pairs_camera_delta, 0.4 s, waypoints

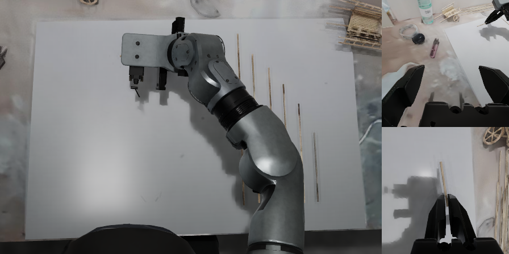R -69 -129 826, -50 -13 85, 9 -99 -10, 3. L -348 68 626, 24 -67 70, 93 37 3, 82. Camera 848, 12 -14 -98

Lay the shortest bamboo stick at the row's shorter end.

R: position x=+95 y=+73 z=-5 rotation rx=-7.2 ry=+1.5 rz=+26.0 grip=-3 | L: position x=+0 y=+0 z=+0 rotation rx=+0.0 ry=-0.1 rz=+0.0
